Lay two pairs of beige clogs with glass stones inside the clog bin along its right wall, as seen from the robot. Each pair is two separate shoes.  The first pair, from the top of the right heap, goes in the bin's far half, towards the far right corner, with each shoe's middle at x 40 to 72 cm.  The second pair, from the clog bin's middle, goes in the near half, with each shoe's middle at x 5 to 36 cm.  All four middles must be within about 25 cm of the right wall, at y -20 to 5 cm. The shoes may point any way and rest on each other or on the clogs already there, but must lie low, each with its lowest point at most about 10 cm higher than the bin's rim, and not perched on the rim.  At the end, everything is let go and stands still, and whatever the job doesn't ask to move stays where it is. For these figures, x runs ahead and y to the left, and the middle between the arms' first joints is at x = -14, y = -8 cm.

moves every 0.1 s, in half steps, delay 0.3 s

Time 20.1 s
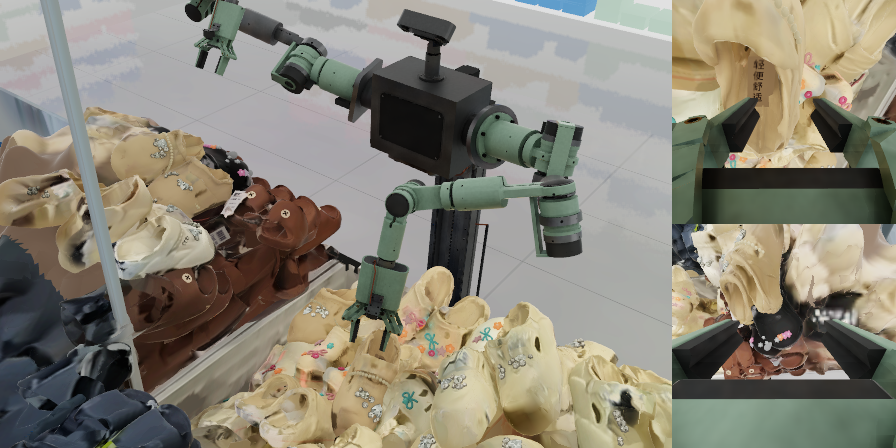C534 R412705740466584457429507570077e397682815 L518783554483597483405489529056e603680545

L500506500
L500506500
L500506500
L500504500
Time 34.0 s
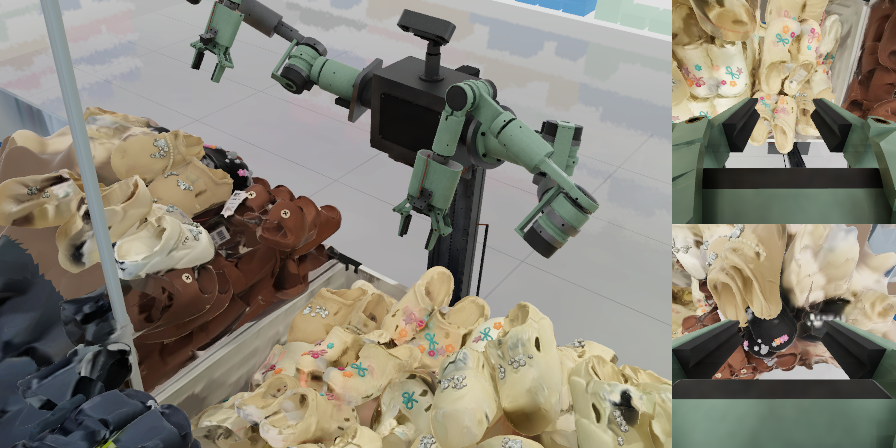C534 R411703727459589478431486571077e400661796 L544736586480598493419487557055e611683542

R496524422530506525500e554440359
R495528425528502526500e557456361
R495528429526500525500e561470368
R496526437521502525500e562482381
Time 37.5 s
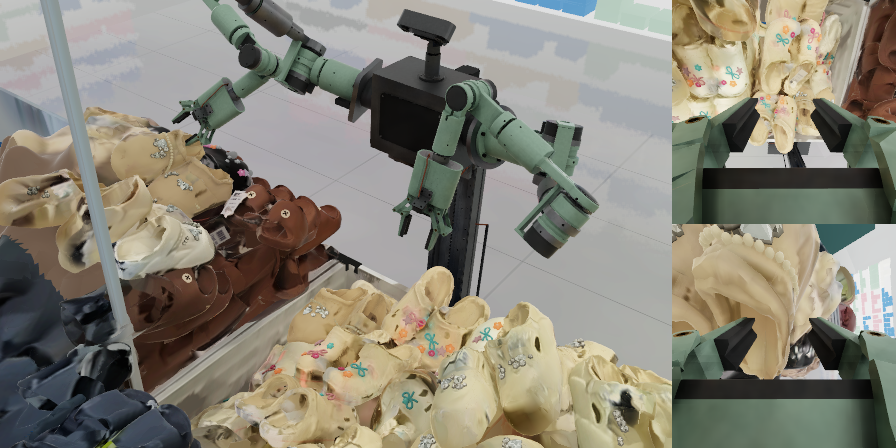C534 R397727697424563517454429554054e418643737 L544736586480598493419488557055e611683542

R494504501
R496506500
R496504502
R496504502
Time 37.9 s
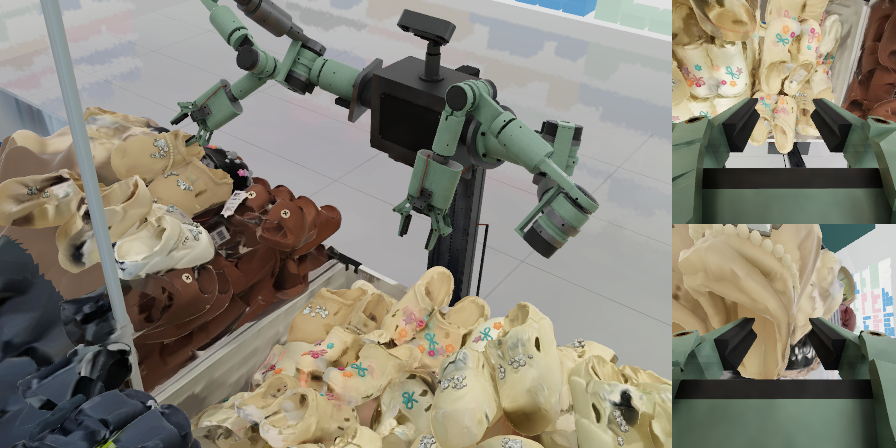C534 R396729698424563517454429554054e417643737 L544736586480598493419488557055e611683542

R496504502
R496502502
R496502502
R496504502
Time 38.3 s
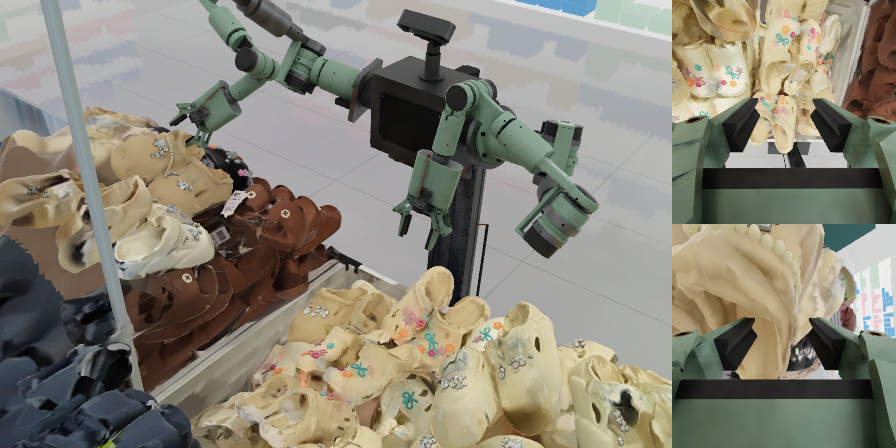C534 R395730698424563517454429554054e417644738 L544736586480598493419488557055e611683542

R496504502
R496504502
R498502501
R498502501
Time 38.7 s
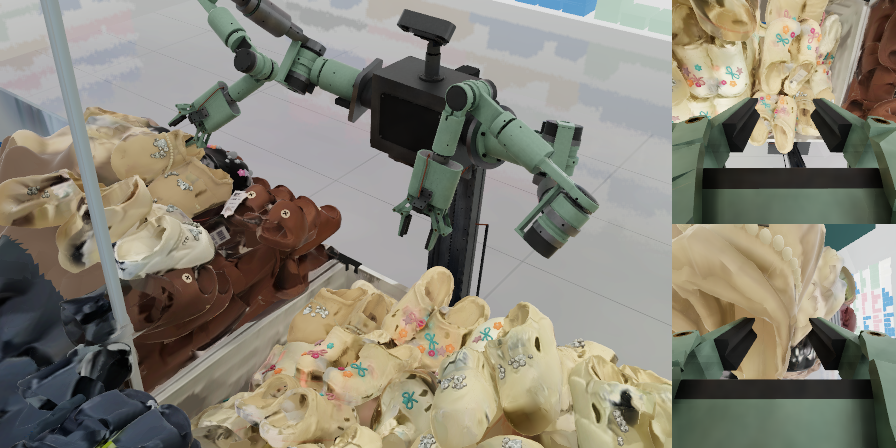C534 R394730699424563517454429554054e416644738 L544736586480598493419488557055e611683542

R496504502
R496504502
hold
hold
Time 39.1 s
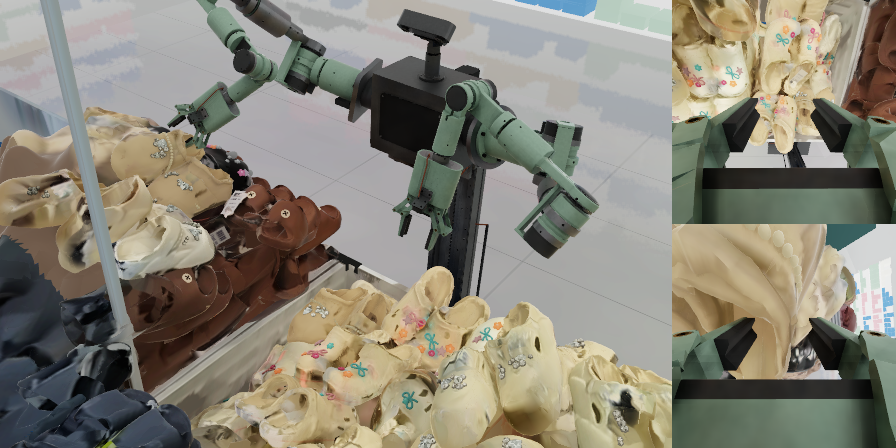C534 R394731699424563517454429554054e416644738 L544736586480598493419488557055e611683542

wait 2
R500500500500500500460
R500500500500500500460
R500500500500500500460
R500500500500498500474
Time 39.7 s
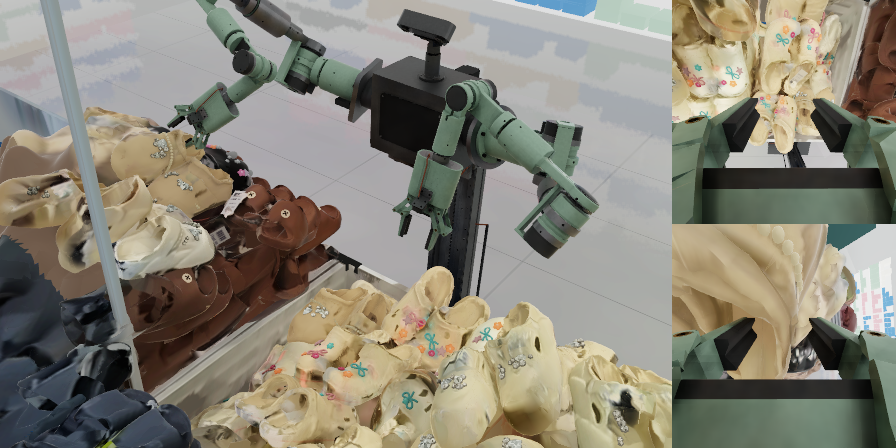C534 R394731699424563517454429554050e416645738 L544736586480598493419488557055e611683542

R500500500500500500476
R500498500500500500476
R500500500500500500476
R504470500
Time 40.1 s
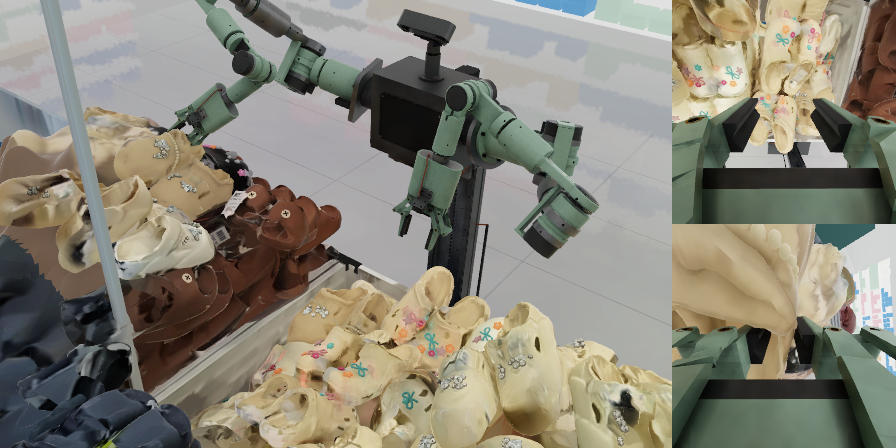C534 R393732699424563517454429554025e415645739 L544736586480598493419488557055e611683542

R510440497
R523432493496500497490
R533432491494500496490
R549432485490500494490
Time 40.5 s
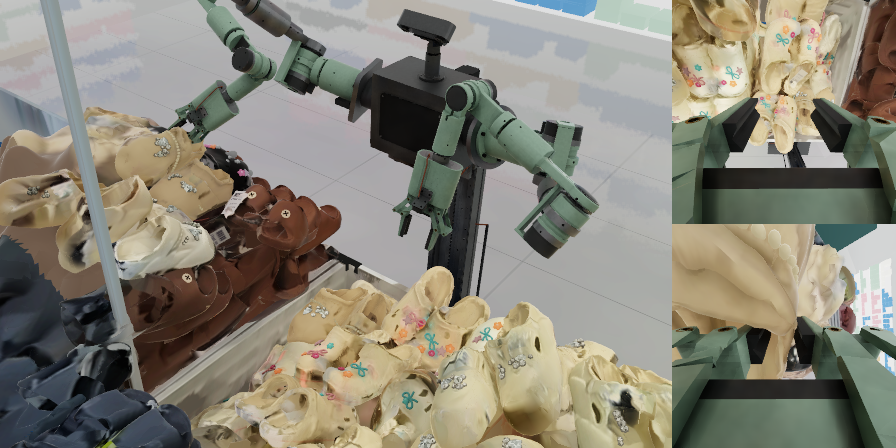C534 R395726699424563518453429553025e417643740 L544736586480598493419488557055e611683542

R560436482490500489490
R564438480490500489490
R567438479489500490490
R569438478489498490490
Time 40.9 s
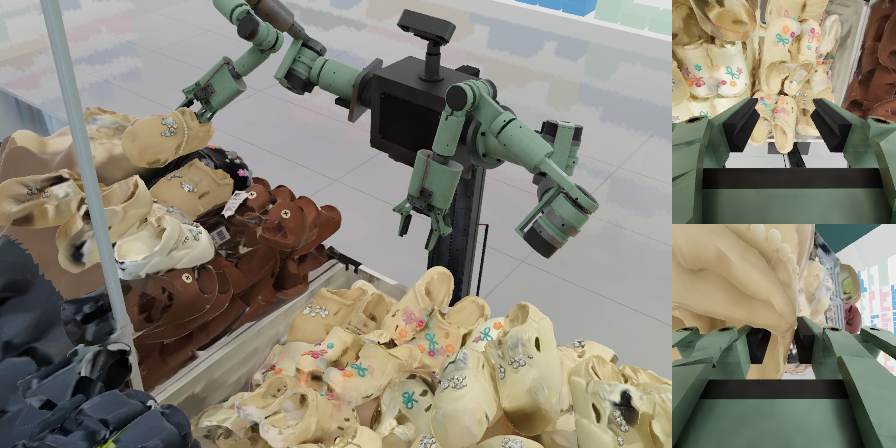C534 R403714697428567515450434557025e421637744 L544736586480598493419488557055e611683542

R568438480489498490490
R539464488493500495490
R507492497
R500500500
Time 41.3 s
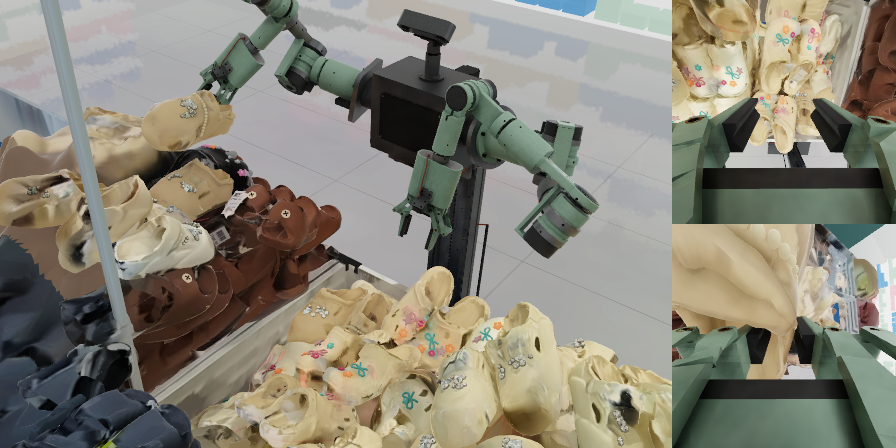C534 R417701692434574508445444561025e427632745 L544736586480598493419488557055e611683542

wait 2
R509508478498498496490e506502486
R542534417492496493490e525506446
R587570349484492485490e551516398
R627604303479488479490e571532366
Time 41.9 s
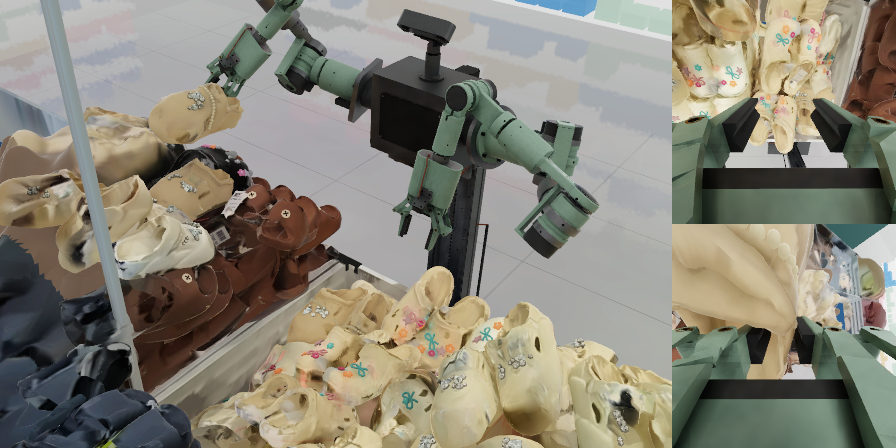C534 R421697690435576506443446562025e431631743 L544736586480598493419488557055e611683542

R661630287476486474490e584550353
R684644298477486471490e592568355
R685640331482490471490e591574376
R658616377486492476490e577568407
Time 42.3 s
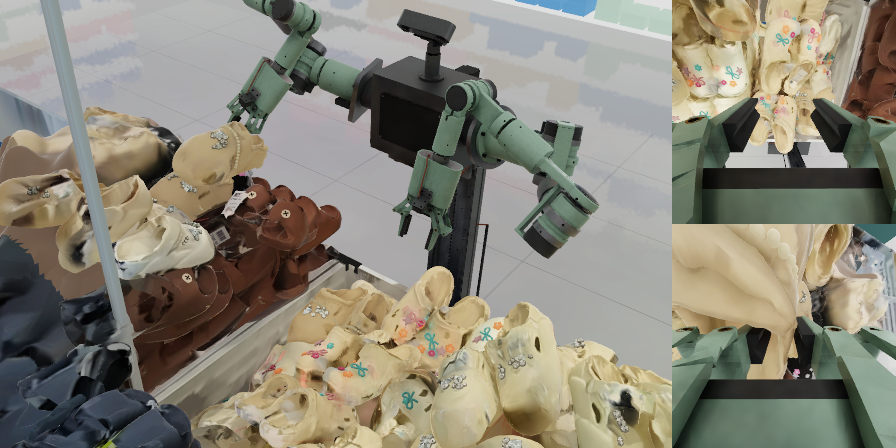C534 R442714656445583491434463566025e442636723 L544736586480598493419488557055e611683542

R602572431492494484490e545544447
R540528476497498495490e517518481
R507506497
hold
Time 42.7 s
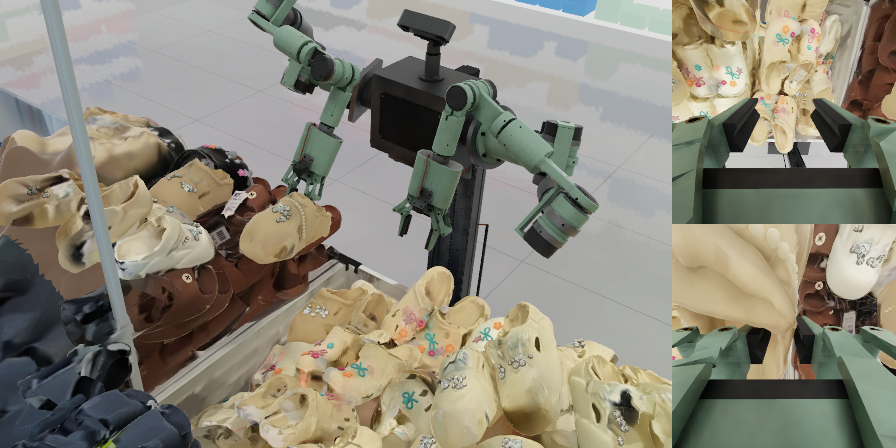C534 R477741623463590477424486564025e458649700 L544736586480598493419488557055e611683542

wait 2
R491520491501502497490e494512492
R465580468501506497490e483546470
R435654449499512498490e477588447
R417714447502514499490e473624435
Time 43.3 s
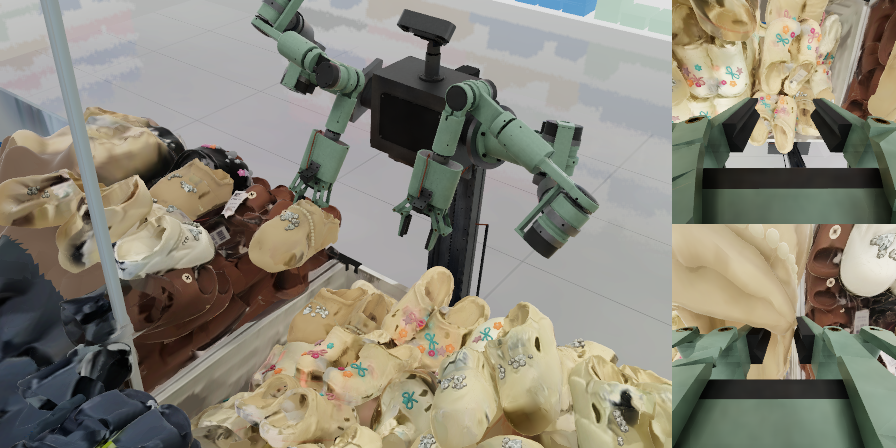C534 R480744621465590476424488564025e459653696 L544736586480598493419488557055e611683542

R410750461503512501490e476648436
R419756484501508502490e478654451
R438736505e485644465
R460688517503498501490e492616479
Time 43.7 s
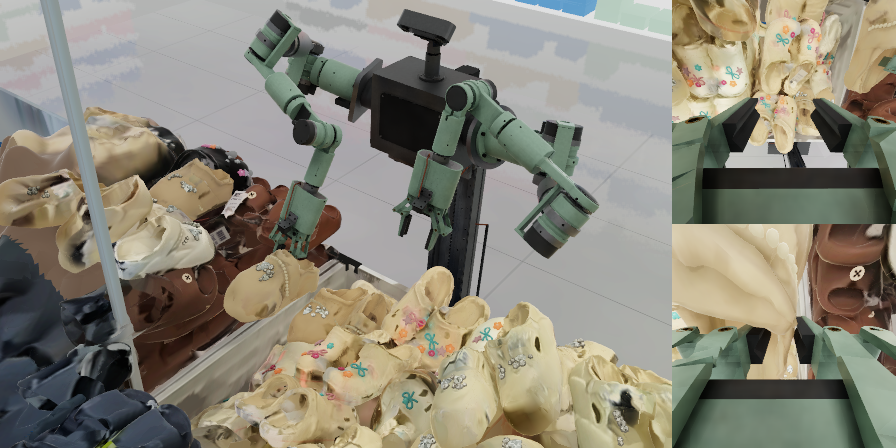C534 R465779610463591478430489571025e455672687 L544736586480598493419488557055e611683542

R479614517e497572490
R495544507e499526498
R500506500
hold
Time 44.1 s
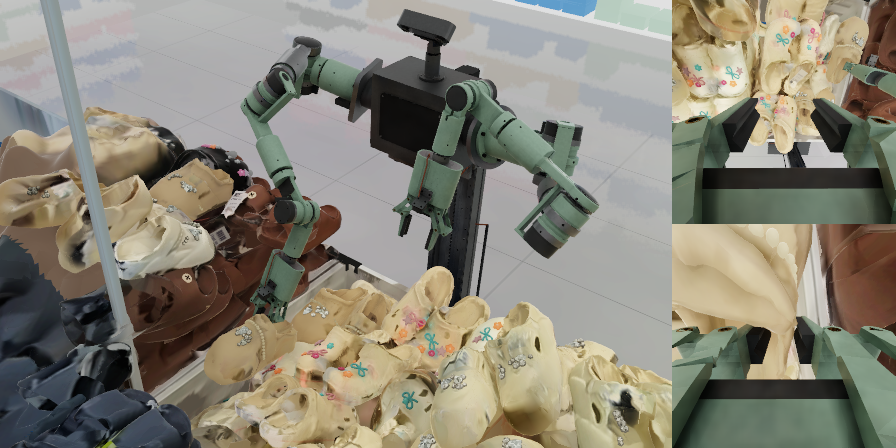C534 R452824612462590481432487572025e452699680 L544736586480598493419488557055e611683542

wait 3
R500502500
R500504500
R500506500
R500506500
R500506500e486516502
R500506500e482518504
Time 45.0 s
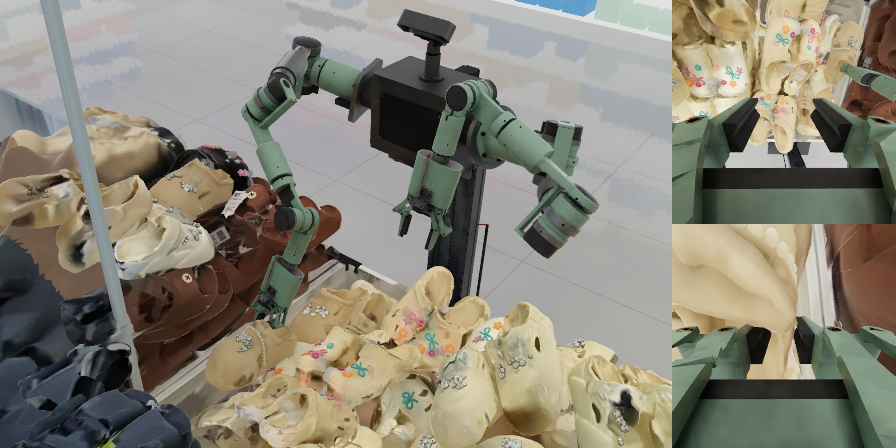C534 R452827612462590480432487572025e452702679 L544736586480598493419488557055e611683542

R498504501
R498502501
R500504500
R498506501
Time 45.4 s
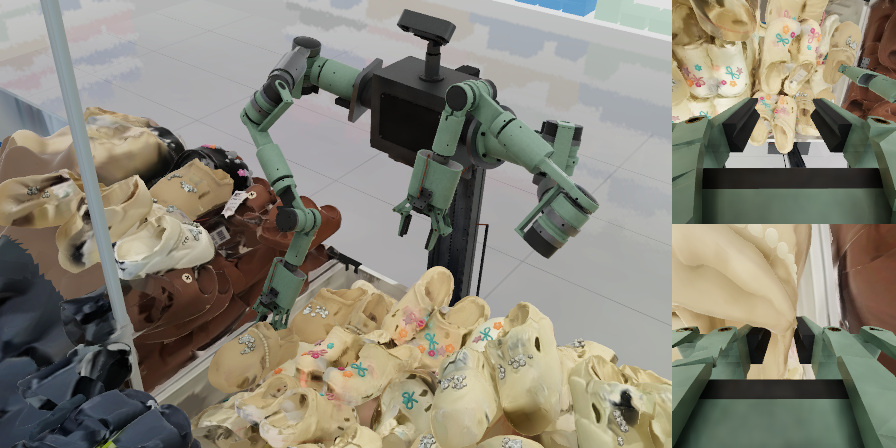C534 R453828611462590479431488571025e451705680 L544736586480598493419488557055e611683542

R500500500
R500500500
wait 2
R500500500500500500532
R500500500500500500532
R498500501500500500529
R500500500500500500511
hold
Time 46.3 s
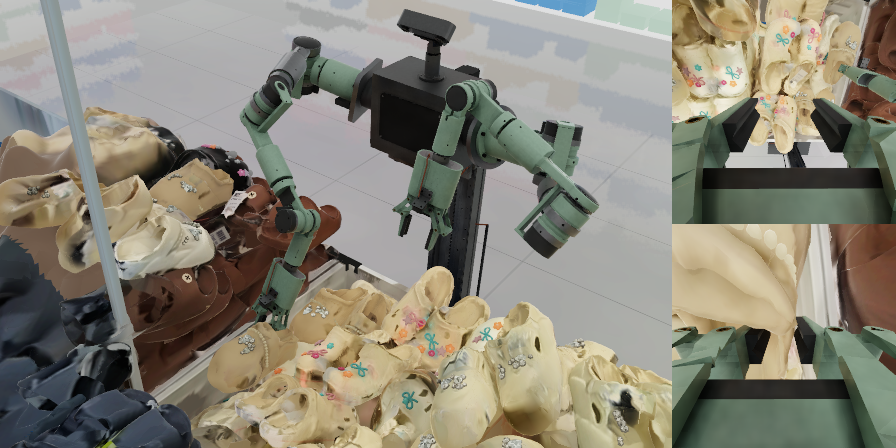C534 R453828611462590480431487572036e451705680 L544736586480598493419488557055e611683542

hold
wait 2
R508470507
R518438514
R520420515
